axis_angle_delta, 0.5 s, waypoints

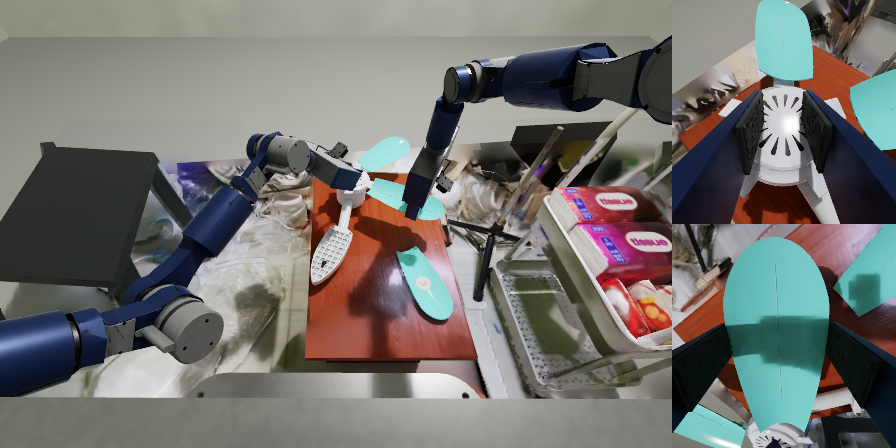R 626 -192 106, 16 -4 -99, -86 48 -16, 73. L 727 -44 109, 55 -55 -63, -70 -71 1, 28. Base. Camera 120 -2 640, 63 0 -77, 0 -100 1

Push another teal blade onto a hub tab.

right position: 1.4 -1.0 0.6; rotation: -0.60 -0.38 0.71 2.7; gripper: 7.0
left position: -0.2 0.1 -0.4; rotation: 0.79 0.50 -0.35 1.0; gripper: 2.9
base: 0.0 0.0 0.0
